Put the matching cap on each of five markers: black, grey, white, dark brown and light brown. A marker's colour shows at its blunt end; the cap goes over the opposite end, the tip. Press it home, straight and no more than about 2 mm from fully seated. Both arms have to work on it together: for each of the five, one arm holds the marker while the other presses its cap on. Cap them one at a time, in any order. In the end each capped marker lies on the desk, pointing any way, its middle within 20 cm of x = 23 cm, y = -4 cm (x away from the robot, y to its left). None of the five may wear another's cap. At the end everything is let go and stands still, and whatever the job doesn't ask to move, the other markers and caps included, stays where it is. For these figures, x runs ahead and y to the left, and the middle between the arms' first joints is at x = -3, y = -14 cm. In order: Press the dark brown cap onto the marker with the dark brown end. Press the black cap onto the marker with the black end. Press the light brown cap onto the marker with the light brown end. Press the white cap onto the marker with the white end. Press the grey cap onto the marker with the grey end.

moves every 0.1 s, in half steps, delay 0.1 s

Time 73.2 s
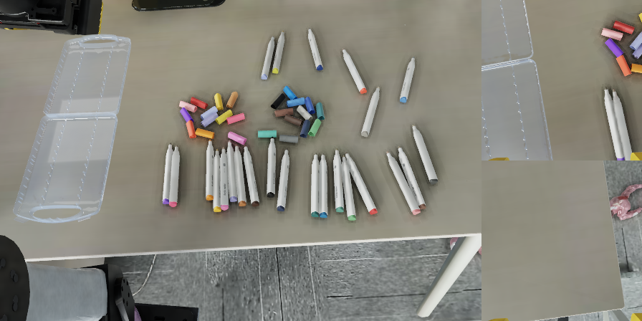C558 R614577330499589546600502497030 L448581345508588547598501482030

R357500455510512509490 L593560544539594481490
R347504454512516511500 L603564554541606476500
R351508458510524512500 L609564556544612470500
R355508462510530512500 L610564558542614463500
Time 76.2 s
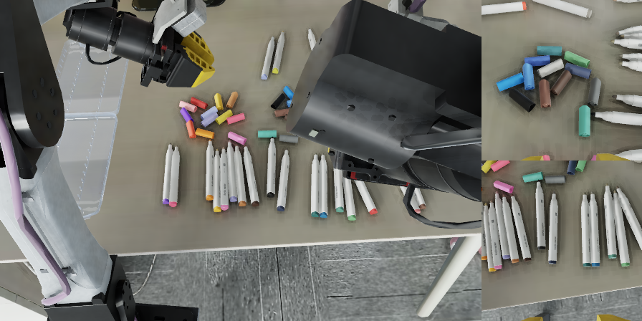C558 R526587307491580560598516493021 L489613362581558501503498400020

R430622526518484495500 L584558501506544568500
R409632534523478499500 L592570500509550585500
R400636538527476503500 L592578503518552593500
R393630540529476507500 L584580506524550595500
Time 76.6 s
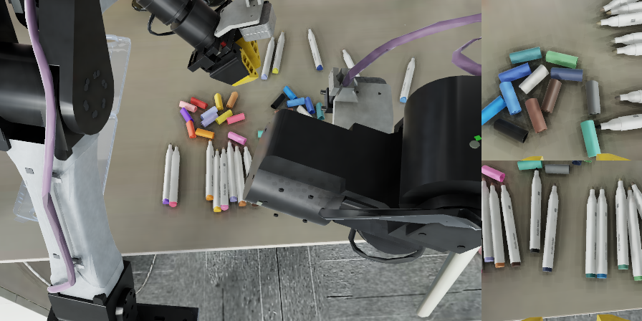C558 R518607310492576564600509501021 L508619363559579487475503403020

R402600535526478510500 L554576506525540585500
R415572531525482512500 L532566510526532575500
R439534522519486512500 L502556510521518557500
R458512516515492511500 L485548513517508540500
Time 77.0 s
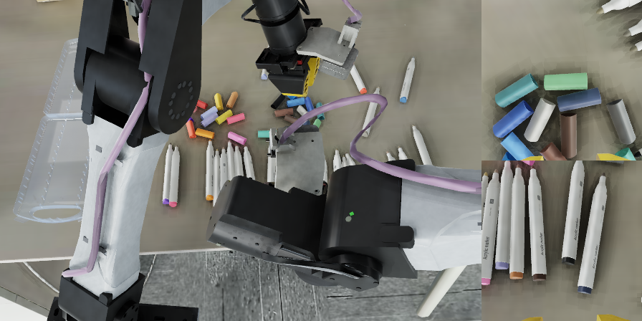C558 R506624314485569571599510511021 L522629362525596489451502413020

R478502509509494505500 L475548512511502526500
R488502508506496503500 L478550512508498518500
R494506503 L481550509505498513500
R497508503 L483544509503498511500
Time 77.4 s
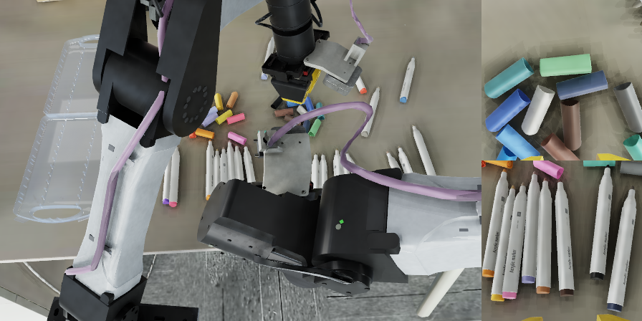C558 R504623315482567572598513512021 L520634363518598491450501413020

R499510501 L486530509503498508500
R499510501 L489522509505498507500
R501510501 L487518505502498507500
R501508501 L487518502502498507500
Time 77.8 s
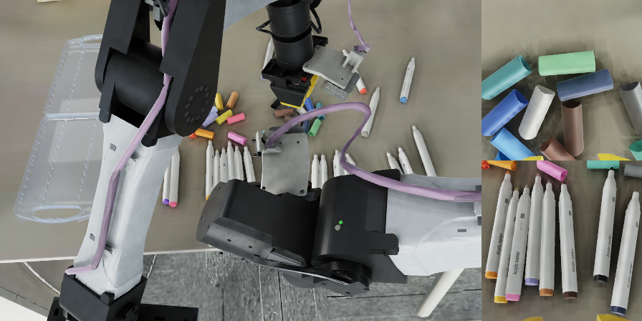C558 R504624315482566573598512513021 L520635364518598492450502413020

L486516503502498507500
L487516502502498507500
L489512503500498506500
L494508503
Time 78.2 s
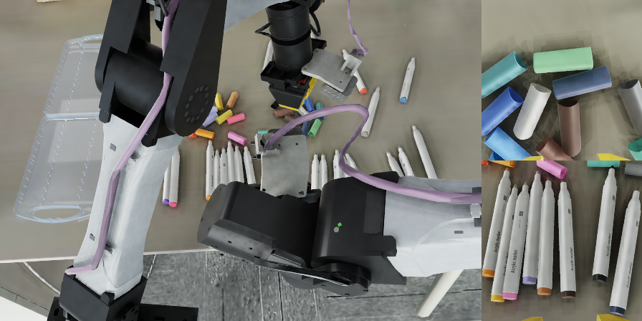C558 R504624315482566573598512514021 L519637364516598492450501413020

L497506503
hold
hold
hold
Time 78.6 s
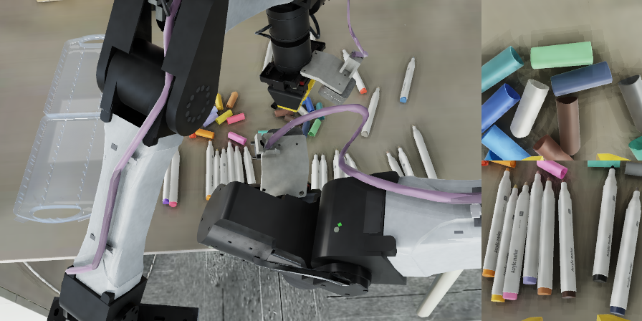C558 R504624315482566573598512514021 L519638364515599492451501413020

hold
L500502500
R501498501 L500504500
L500512500
R501496501 L500520500
L500532500
L500538500
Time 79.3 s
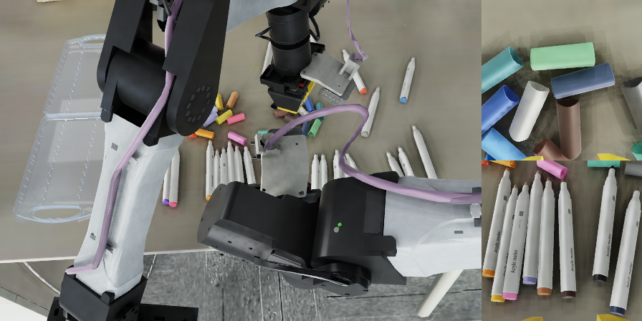C558 R504624315482566573598512514021 L519641364515599492451500413020

L501542501
L501540501
L504534504
L503528506
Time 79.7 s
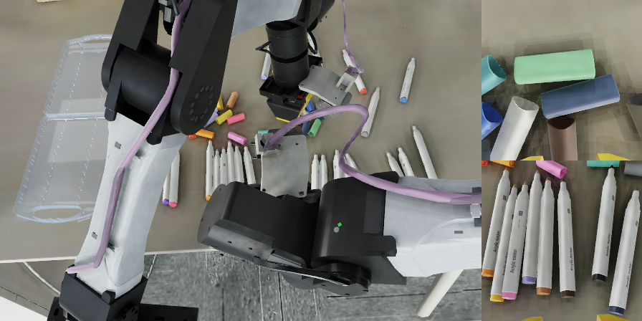C558 R504624315482566573598512514021 L519647363514599491451500413020

L503518506
L503512503
R499496499 L501506501
R499496499
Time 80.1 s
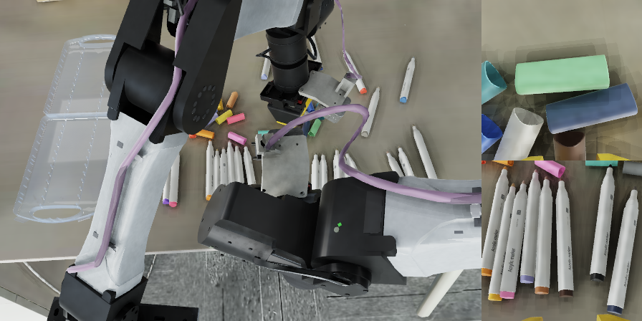C558 R504624315482567572598511514021 L519649364515599492451501413020

R499496499 L500506497
R499496501 L498508496
R499496501 L498514496500500500493
R499496501 L500518497500500500493
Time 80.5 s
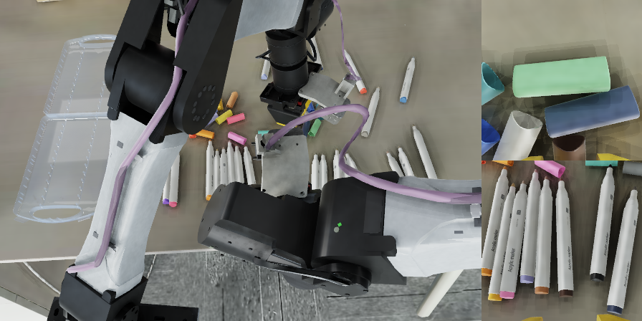C558 R504624315482567572598511514021 L519650364515599492451500413016

R499496499 L500514500
R499496499 L501508501
R499496499 L500508500
L501508501
L500508500
L501508501
L501508501
L501508501
L501508501
L501508501
L500508500
L500508500
L499508499
L500508497
L500508497
L499504499500500500486
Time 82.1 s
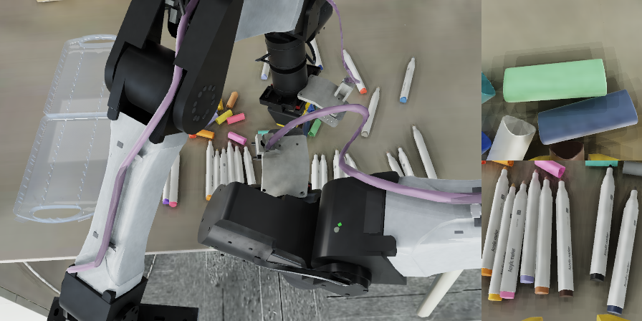C558 R504624315482567572598511514021 L519650363515599492451500413014

L499502499500500500486
R499502504500500500486 L497500497500500500490
R497504506500500500486 L498498496500500500490
R491516527500500497493 L498478496500500500490
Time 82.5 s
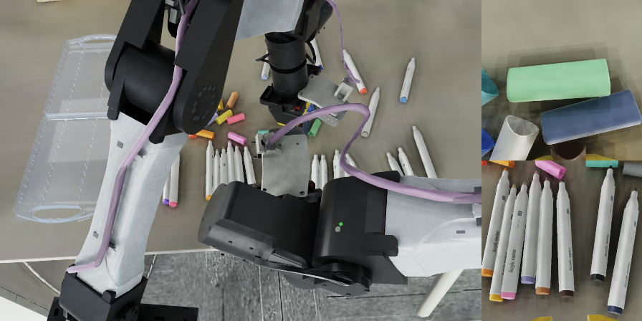C558 R504624316482566573598512514005 L519650364515599493451501413011

R487528550 L498458496
R474552590501500490500 L499426499
R464582619501498484500 L499392499
R460602623499496480500 L500376500
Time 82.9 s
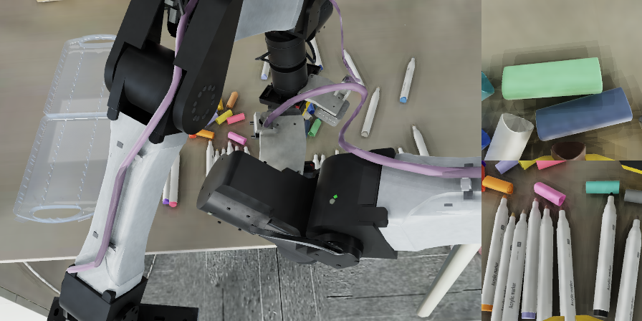C558 R502627331485565574599510511004 L520645364515599492451500413011

R461604616499494480500 L498374496504502498490
R465580585499492486500 L495386493512510492490
R469560561500492489500 L498388496525518485490
R478550524498492493500 L503382506541532473490
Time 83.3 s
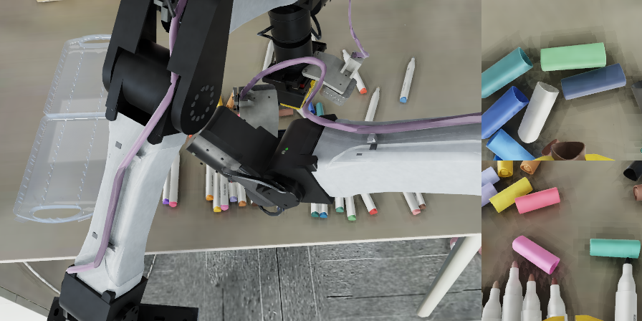C558 R498636346489566575599503511004 L519635364517598496448505415011

R483550501498494493500 L512380514554542462490
R492560485497496494500 L519390523552540461490
R496570478495496493500 L523402532548536460490
R498572476495496493500 L520424529536526470490
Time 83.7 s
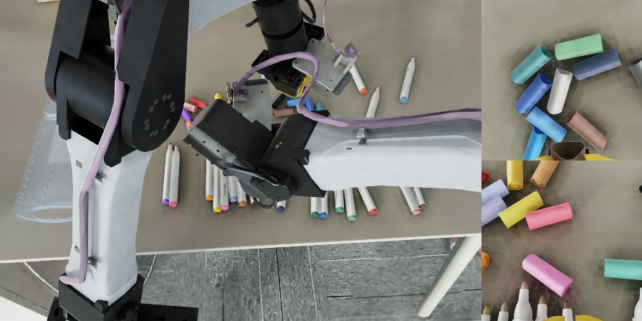C558 R497637345488565575599504513004 L520625365531595510437528427011

R502570477495498493500 L515442519523518481490
R501562484495498493500 L512450511515512487490
R502556489495500493500 L509450505512508490490
R502552491495500493500 L507452504509506490490
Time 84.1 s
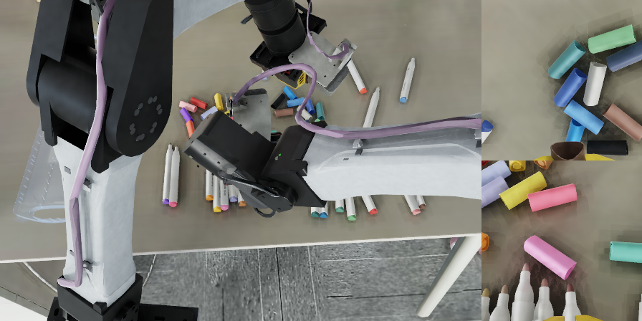C558 R497639344487565575599504513004 L521624367535593512435533431011

R504552490495500493500 L506452503509504490490
R504552490495500493500 L506454503509502490490
R504550490495500493500 L504460504510500493490
R504546490495500493500 L502476504507500495490
